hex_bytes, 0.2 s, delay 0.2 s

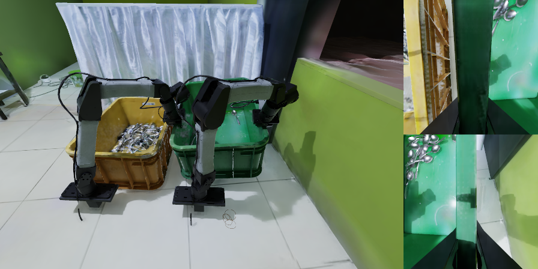R 268 434 683, 4 84 54, 100 -3 -3, 16. L -111 484 750, 19 92 35, 98 -18 -6, 16. Camera 732, 0 58 81, 100 0 0

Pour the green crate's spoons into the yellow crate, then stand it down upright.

9A078959B753906761FFF89C7FA6E87569037B5FFF
